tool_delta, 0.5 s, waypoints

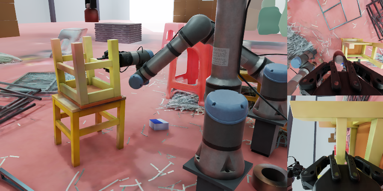R -211 240 1137, -78 1 -62, 3 100 -2, 37. L -183 -20 875, 0 100 0, -62 0 79, 32. Camera 664, 0 34 94, 100 -1 0

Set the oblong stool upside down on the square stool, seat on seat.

R501501500500500501522 L500500500500500500469
